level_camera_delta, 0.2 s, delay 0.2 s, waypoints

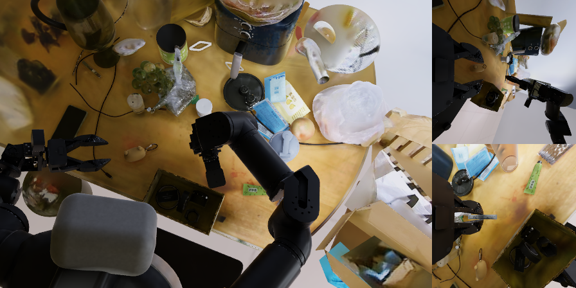R -35 1327 345, -4 98 17, -97 0 -24, 14. L -324 1283 315, 91 37 18, 24 -14 -96, 49. Camera 1410, 0 97 26, 100 0 0

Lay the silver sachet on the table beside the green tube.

R518488475500515500486 L526501519500500500525
